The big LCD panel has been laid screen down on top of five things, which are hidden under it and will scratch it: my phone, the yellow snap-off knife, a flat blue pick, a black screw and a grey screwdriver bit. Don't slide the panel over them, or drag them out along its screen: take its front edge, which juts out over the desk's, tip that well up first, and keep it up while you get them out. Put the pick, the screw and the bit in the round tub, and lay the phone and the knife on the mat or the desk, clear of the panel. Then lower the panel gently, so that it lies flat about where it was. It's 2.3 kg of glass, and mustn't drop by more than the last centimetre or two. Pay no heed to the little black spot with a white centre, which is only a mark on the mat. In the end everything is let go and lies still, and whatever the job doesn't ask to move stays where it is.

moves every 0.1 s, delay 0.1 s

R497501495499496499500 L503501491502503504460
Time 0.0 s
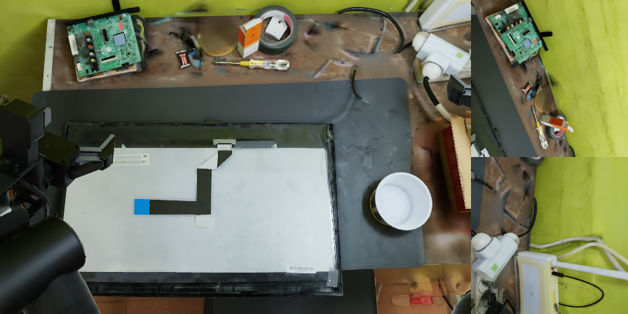C576 R609664331488559580599500515106e630659219 L443662307529558576592503462107e467655195

R494502490498492498500 L505502481504506507460
R490504482497487497500 L508506465506509512464
R486505477497483496500 L511507456508511516483
R485506472496480495500e551475489 L513509446509514519494e522469431
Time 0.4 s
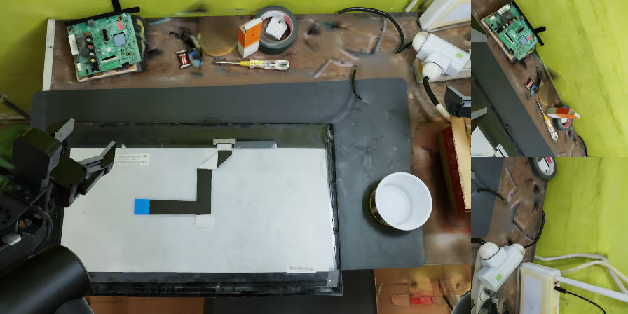C576 R605665325476562575595497532106e639654217 L447662296530555578584524451064e473651182

R483507469495477494500e555468492 L514509441510515521500e518458430
R487507469495477493500 L513513436509515521500
R483507468495477494500 L514513437509515520500
R483507468496477494500 L512513438510515521500e513459462
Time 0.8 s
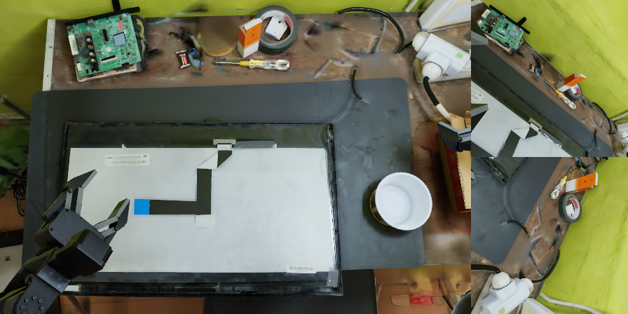C576 R598667313459569559578494562106e658642215 L454665273532551580558556441063e482638160

R482507467495476494500e537459506 L512512439511515521500e506459468
R483508467495476493500e532459512 L514516437510515521500
R484506469496477494500 L513518439512514520500
R483506468495477494500 L513523442513514518500
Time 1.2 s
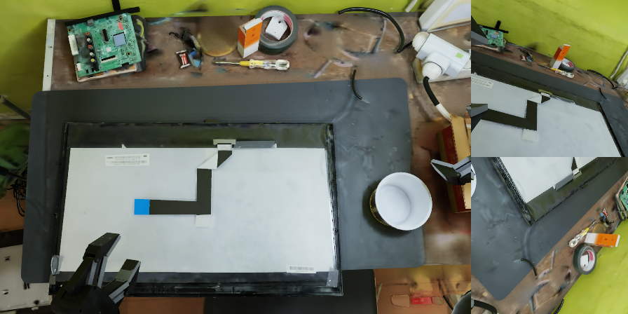C576 R590670299448576538552493585106e670627219 L461669249535545582522581446063e486625150

R483506468495477494500 L512526445514513517500e498477488
R483505470496476495500 L511533451517511514500e500481491
R483505470496476495500 L513541449520512513500e498482492
R485504473497480495500 L514553450524511508500e492495499
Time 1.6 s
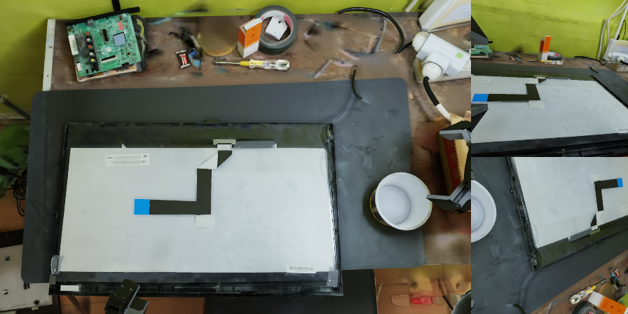C576 R584672286445582514520497598106e675619226 L463679236536538585501591459063e485621148

R486503477497483496500 L516563451528512505500e482508507
R490502483498487497500 L517566459528511500500e472521517
R492501489499491498500 L520565466527511497500e466534527
R495500494499496500500 L521554475520510495500e468533528
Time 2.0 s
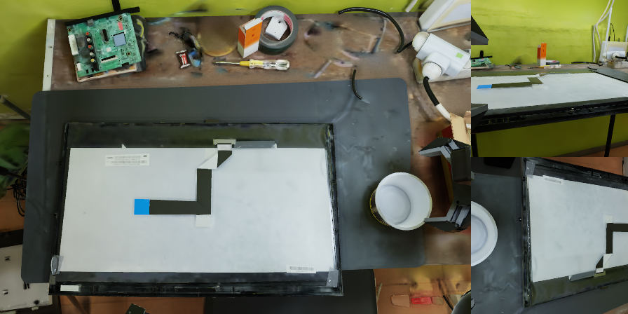C576 R580674279448585501501500600106e674618231 L463697226539515591496599485063e480624150

R498500498 L517540486512507494500e475527526
R499500500 L507519497503502497500
L502505501
hold
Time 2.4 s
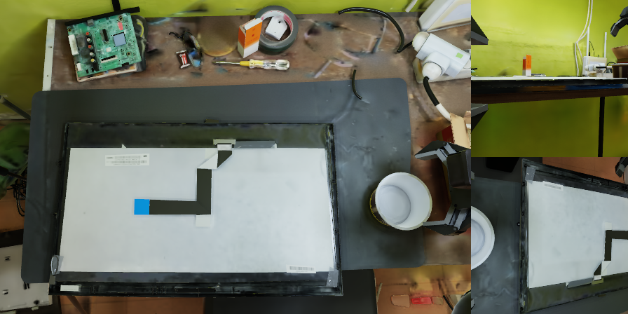C576 R579673278447585500500500600106e674618232 L467707223544504589500600496063e473631157

hold
hold
L503503506
L506506512
L511507523501500499484
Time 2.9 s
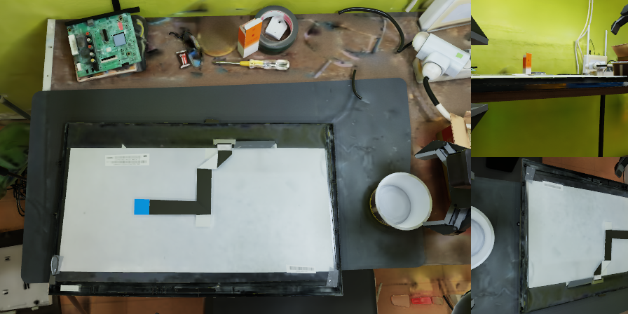C576 R579674278447585500500500600106e674618232 L468708224544505590499600495063e473631157

L514507531501500499484e492507509
L513504529501500499489e489503507
L513502519
L509501512
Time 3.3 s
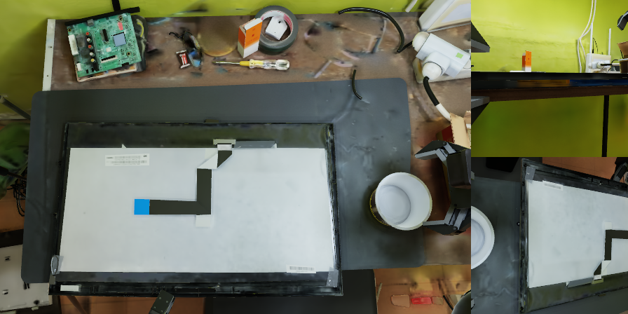C576 R579674278447585500500500600106e674618232 L473711235544504590500600495047e471634160

L506500510
L503500505501500500460e494499502
L502499502501500500460e493498501
L502501498499501500465
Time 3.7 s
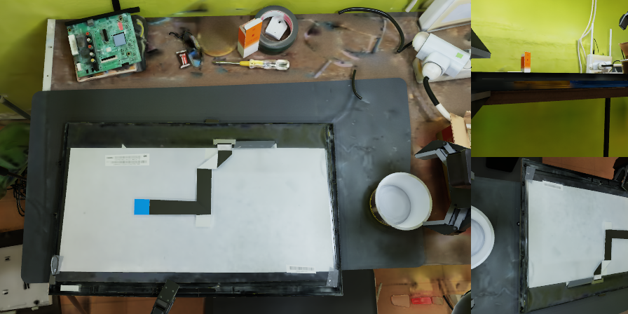C576 R579674278447585500500500600106e674618232 L474710238544503590500600497016e471634160

L501501499499501500484
L501500500500501500491
L501500500500501500491
L501500499500500500491
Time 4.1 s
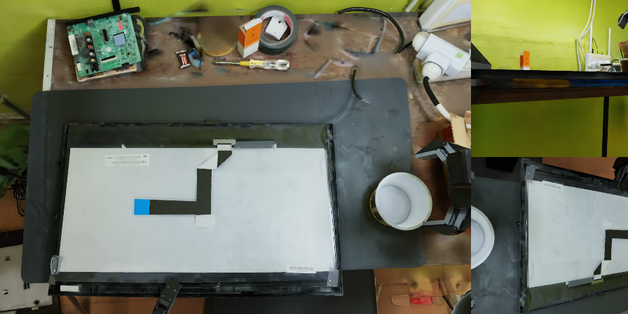C576 R579674278447585500500500600106e674618232 L474711238544504590500600496010e470633160

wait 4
L500496500499500500491
L500491501497500500491
L500482502494500500491
L498473504493500500491e489470484
L498462506490500500490e486459481
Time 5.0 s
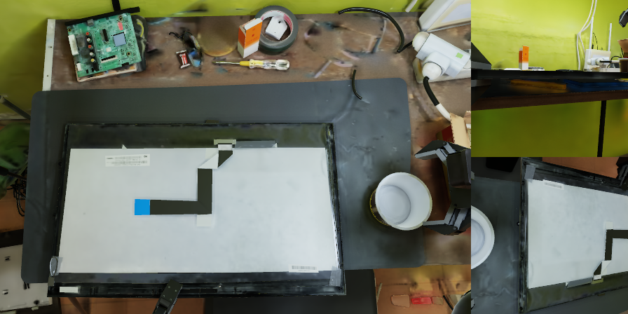C576 R579674278447585500500500600106e674618232 L475705238544512589500599487010e469626155

L498455509487500500490
L498451512487500500490
L498451514488500500490
L498452517488500500490e485454494
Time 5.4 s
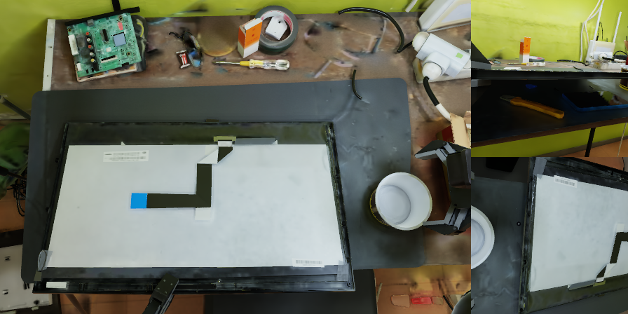C576 R579674278447585500500500600106e674618232 L475691241544528585500595468011e466611150

L498452519488500500490e481454498
L498454521487501500490
L499456523487501500490
L500458526487501501490
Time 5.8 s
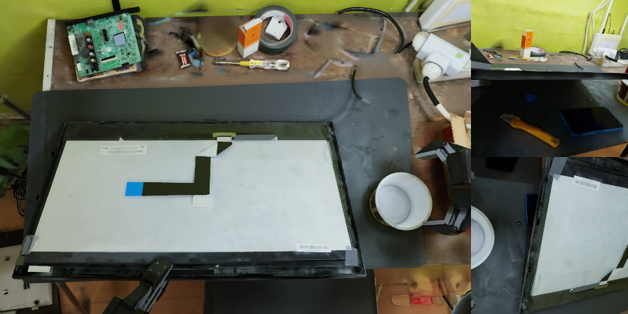C576 R579674278447585500500500600106e674618232 L474672250544548576500585447011e459592149

L500459528487500501490
L500461530487500500490
L500462532487501500490
L500465534487501501490
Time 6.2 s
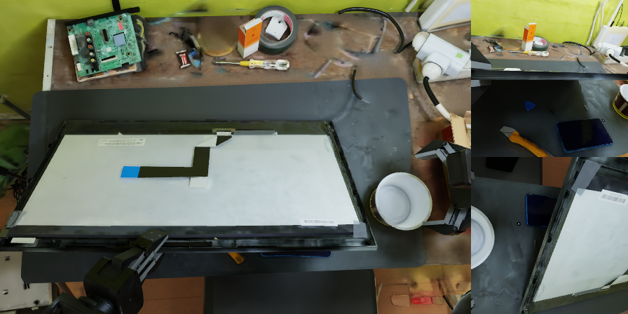C576 R579674278447585500500500600106e674618232 L474657261544563564501571430011e450582155

L501466535487501501490
L501468537488501501490
L501470539488501501490e466509537
L501472541488501501490e464514546
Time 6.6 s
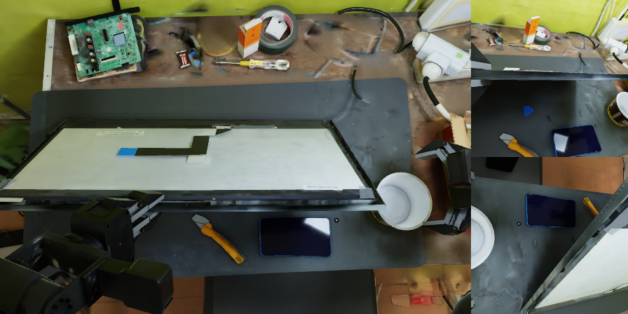C576 R579674278447585500500500600106e674618232 L474646274544575549501554416011e437580169

L501473543488501500490
L501475544488501500490
L501477545487501501490
L501480546487500501490
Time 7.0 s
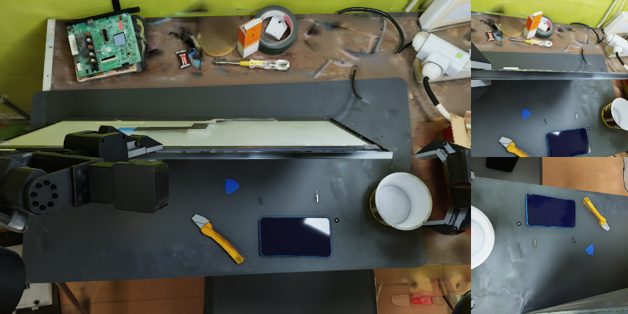C576 R579674278447585500500500600106e674618232 L474638289544583534500538407011e425584188

L501482546487500500490
L501486541489500499490
L501489536490500499490
L501493525492500499491
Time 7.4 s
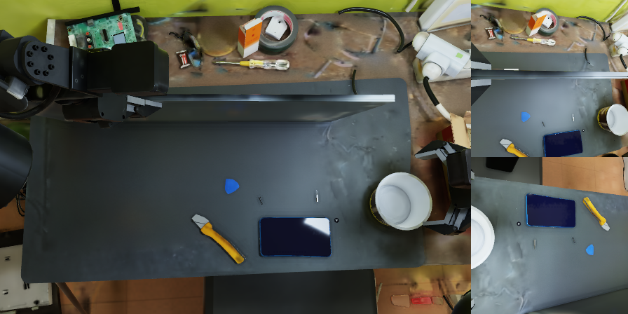C576 R579674278447585500500500600106e674618232 L474633307544588516500518402010e420587216

L501495518495500500491
L501497508
L501497502
L501498499
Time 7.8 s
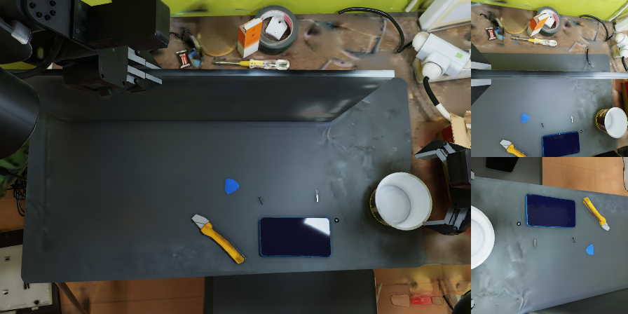C576 R579674278447585500500500600106e674618232 L474632312543589513500514401010e420588225

L501498499
L501498499
L501498499
L501498499
L501498500
L501498500
hold
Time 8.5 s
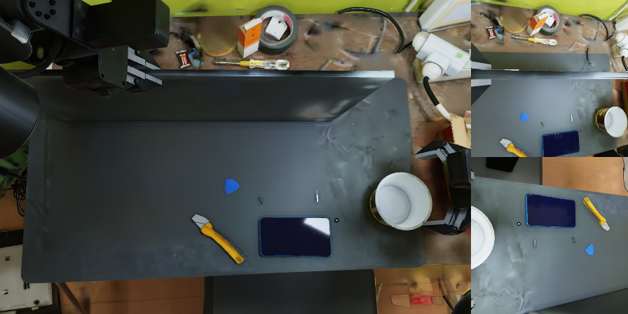C576 R579674278447585500500500600106e673619232 L474632311544589512500514401010e420588225

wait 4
R490500502500501501500
R479501503500502503500
R462503504501504506460
R452505506501506507460
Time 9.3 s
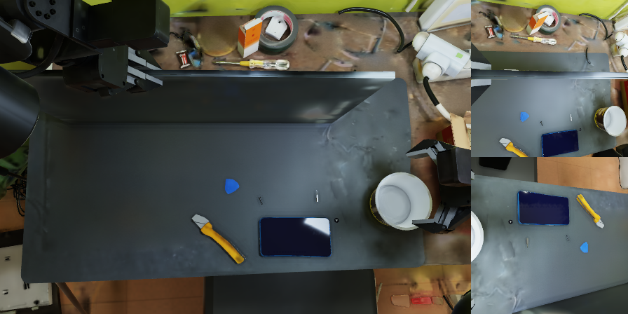C576 R571674280444583503505499600098e667627236 L475632311544589512500513401010e420588225

R441507505500506507460
R436510507500507505470
R433512506500508504482
R434514505499508502492
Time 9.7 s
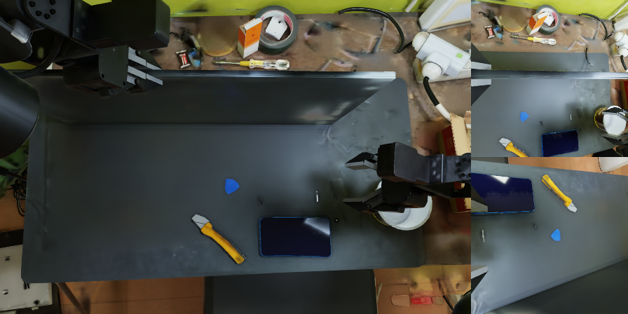C576 R546679283439579511517499599050e646644242 L475632311544589512500513401010e420588225

R435515504499508501500
R435515505499509501500
R436518504499509500500
R437520503498509500500
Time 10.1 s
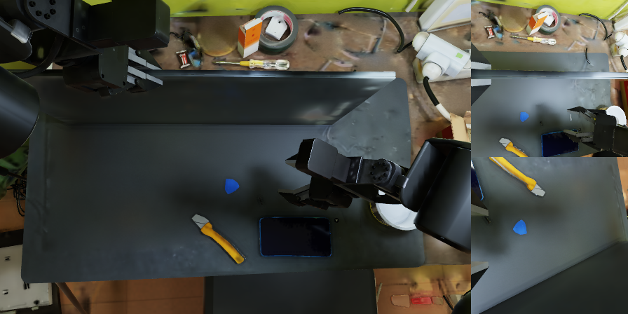C576 R520685287441578520530498595049e618655244 L475632311544589512500513401010e420588225

R444525502497509498500
R451531502497508497500e457496507
R469533500497506496500e482489523
R486532506498506494500
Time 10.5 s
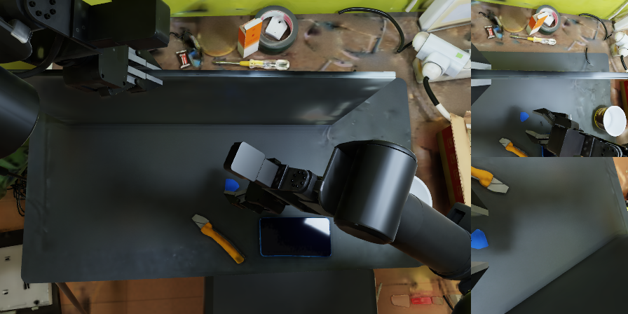C576 R501696287446581523541501591049e600655245 L475632311544589512500514401010e420588225

R496526506498504494500
R500519503499502495500
R501510503
R500503501
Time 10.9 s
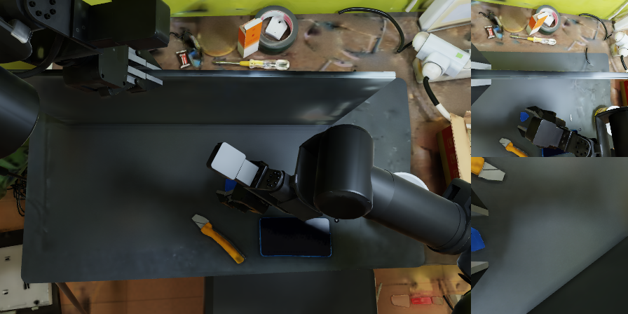C576 R500704288452585524545500590049e599652252 L475632311544589512500514401010e420588225

hold
hold
hold
R499503500
R499505500
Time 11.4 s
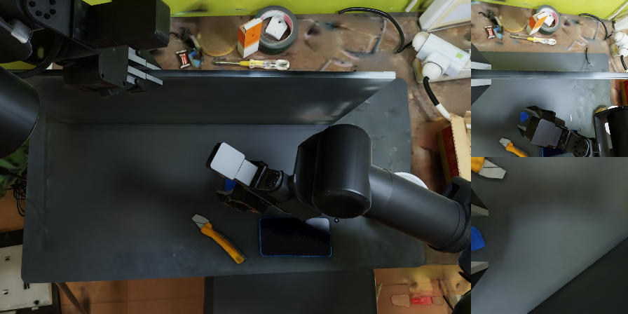C576 R500705288452585524545500589049e599651253 L475632311544589512500514401010e420588225

R500507500
R500507501500501500500e505496508
R501508501e506495510
R503506503
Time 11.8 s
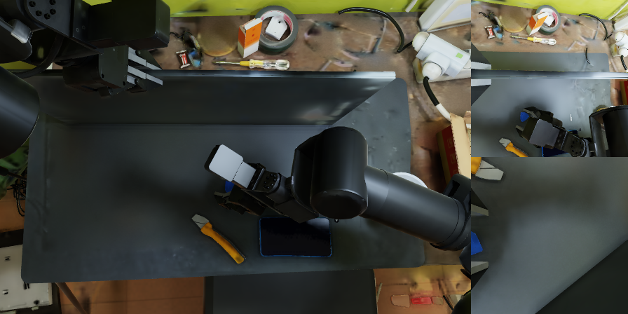C576 R499707288452584524545500589049e600651254 L475632311544589512500514401010e420588225

R502506501
R501507500
R501508500
R501508500e503496506
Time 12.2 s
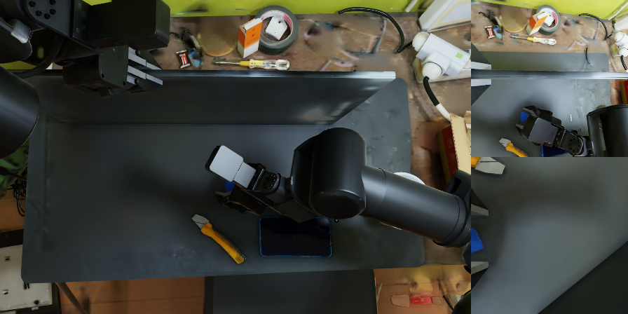C576 R499709288453585524545500589049e600650255 L475632311544589512500514401010e420588225

R501508500e504496507
R503508503
R502506501
R501505500
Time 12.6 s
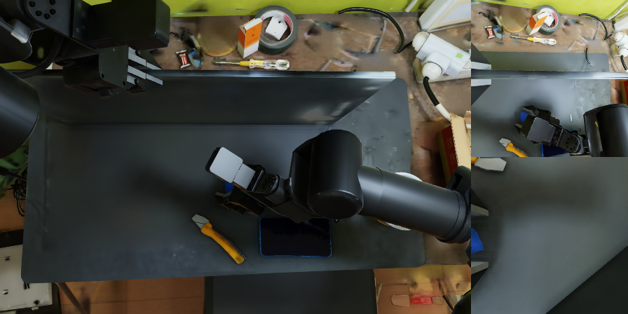C576 R499712288453585524545500589049e601649256 L475632311544589512500514401010e420588225

R501505500
R501505500
R501505500e502496506
R501505500e503496507
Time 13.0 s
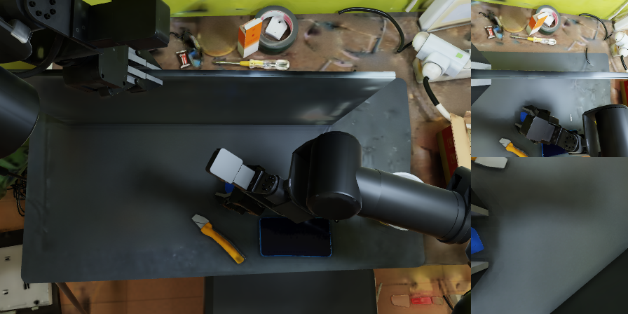C576 R499713288452584524546500589049e601649257 L475632311544589512500514401010e420588225

R503506501
R500500500500500500500
R500500500
hold
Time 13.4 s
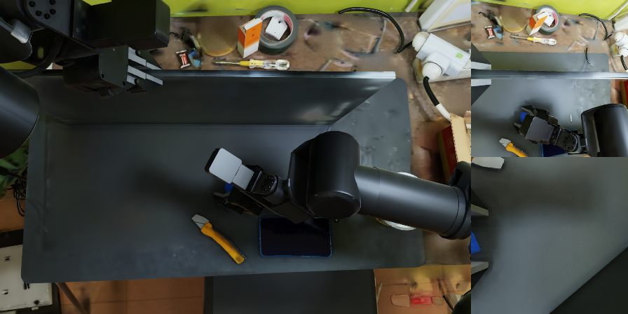C576 R498713288452584524545500589049e601648258 L475632311544589512500514401010e420588225

hold
R503500500
R506500500499500499500
R505500500499500499495
R503500501500501499495
R502500501500501500490
R501501499500500500490
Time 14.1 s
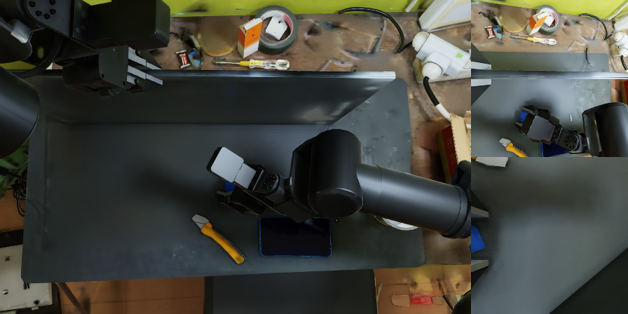C576 R500713289453585524546500589042e602648258 L475632311544589512500514401010e420588225

R500501499500500500490
R500501498500500500490
R501502498500500500490
R501502498499500500490
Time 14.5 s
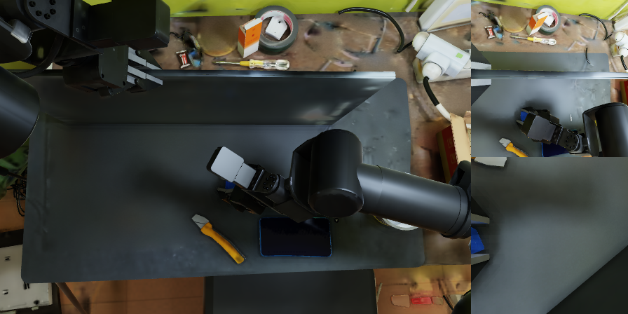C576 R499713289452584525546500589031e602648258 L475632311544589512500514401010e420588225

R501502499499500500490
R501502499499500500495
R501502499500500499495
R501502499500500499495
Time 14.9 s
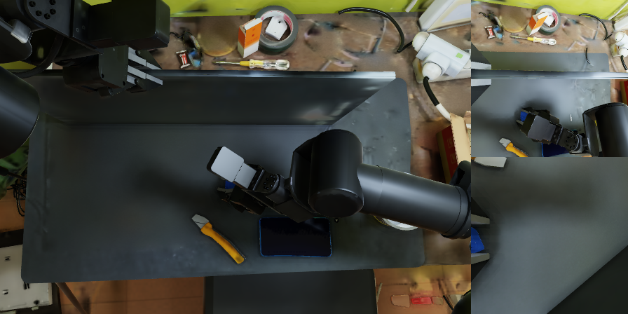C576 R499713289452584525546500589031e602648258 L475632311544589512500514401010e420588225

R501502499500500500505
R501502499
R502502499
R502502499
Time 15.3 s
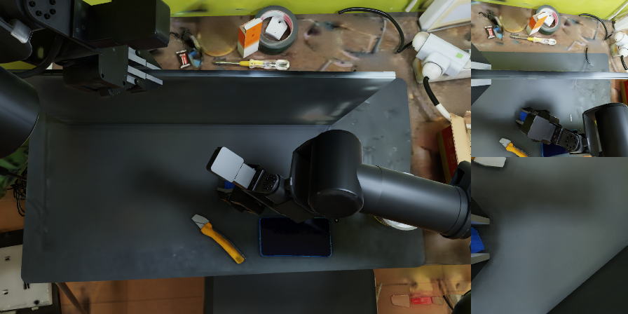C576 R499713289452584525546500589031e602648258 L475632311544589512500514401010e420588225

R502502499
R501502499
R501502499
R501494499
R501486499
R501470501500502501500
R502458503501504502500
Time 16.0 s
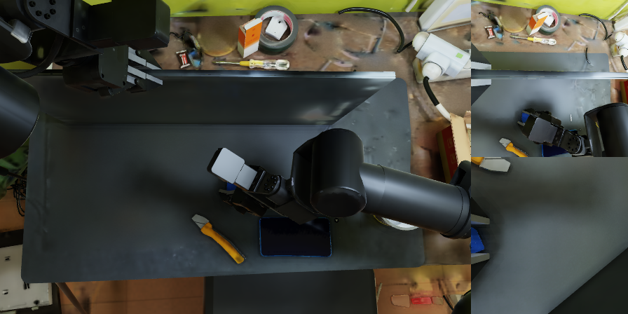C576 R501708288454585524546500589031e603648258 L475632311544589512500514401010e420588225

R512455501500505501500
R522457499498505500500e512500501
R537467499497506498500e520500501
R549478501497506495500
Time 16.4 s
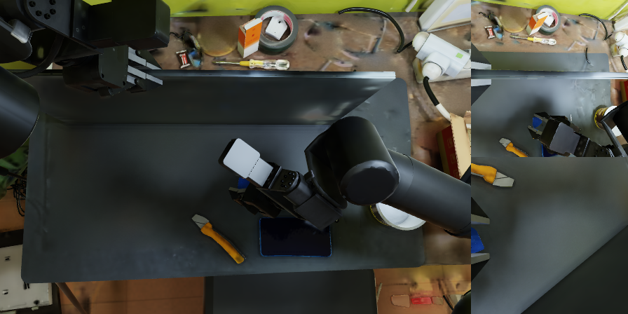C576 R510693286458587525552501585031e607649256 L475632311544589512500514401010e420588225

R557489497495506493500
R561494495494506493500
R564497496494506493500e552487506
R565498496495506492500e559478511
